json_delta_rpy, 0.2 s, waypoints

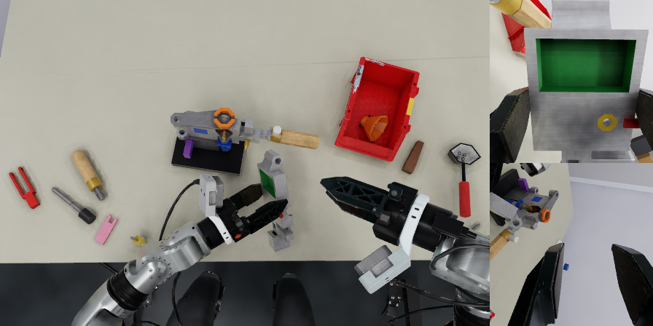R 249 -104 311, 36 86 -35, 9 34 93, 38. L 272 -40 123, 59 -81 -1, -46 -34 82, 76. Camera 137 -6 823, 26 2 -97, 8 -100 0

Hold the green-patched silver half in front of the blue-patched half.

{"right": {"position": {"x": 0.8, "y": -0.6, "z": -2.1}, "rotation": {"roll": 0.5, "pitch": 0.7, "yaw": -0.1}}, "left": {"position": {"x": -2.0, "y": -0.1, "z": 13.4}, "rotation": {"roll": -2.4, "pitch": -1.5, "yaw": -0.1}, "grip": 0.76}}
